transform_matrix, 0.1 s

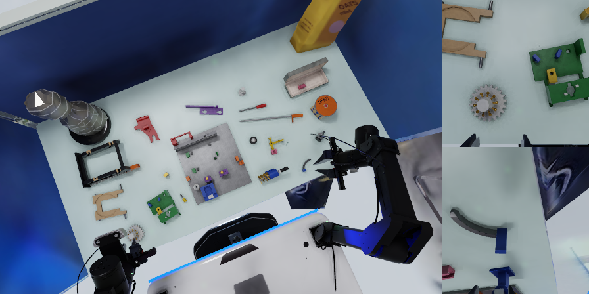R 225 -367 71, 8 49 -87, -96 26 6, 19. L 231 268 191, 47 -1 -88, -2 -100 0, 30. Camera 284 -35 968, 14 -6 -99, -37 -93 0
right matrix: -0.255 -0.963 0.085 0.225 -0.829 0.263 0.493 -0.367 -0.498 0.055 -0.866 0.071; gripper: 0.019
left matrix: 0.882 -0.020 0.471 0.231 -0.018 -1.000 -0.010 0.268 0.471 0.000 -0.882 0.191; gripper: 0.030

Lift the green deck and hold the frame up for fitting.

right matrix: -0.153 -0.985 0.077 0.225 -0.871 0.171 0.461 -0.361 -0.468 0.004 -0.884 0.078
left matrix: 0.882 0.023 0.471 0.230 0.021 -1.000 0.010 0.249 0.471 0.001 -0.882 0.166; gripper: 0.071
